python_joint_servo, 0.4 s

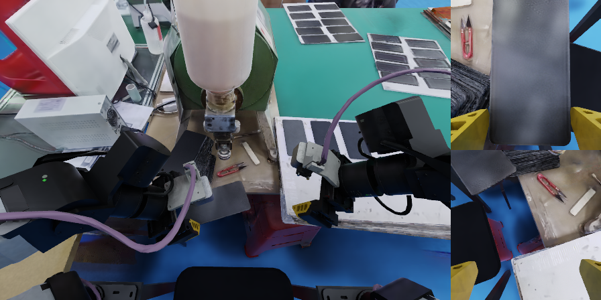R joints 21 65 55 -54 -26 -45, 216 -150 180, 21 55 -81, 95 -32 3, 91. L joints -43 68 50 -43 16 24, 176 86 144, 14 -51 -85, -95 -32 4, 71. Camera 58 5 561, 54 2 -84, 2 -100 -1
right.servo_j([0.361, 1.142, 0.961, -0.940, -0.460, -0.789])
right.gripper.move(0.091)
left.servo_j([-0.744, 1.187, 0.866, -0.758, 0.285, 0.416])
left.gripper.move(0.071)

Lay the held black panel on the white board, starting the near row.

right.servo_j([0.487, 1.241, 1.050, -0.999, -0.502, -0.884])
left.servo_j([-0.794, 1.290, 0.947, -0.680, 0.357, 0.539])
left.gripper.move(0.064)
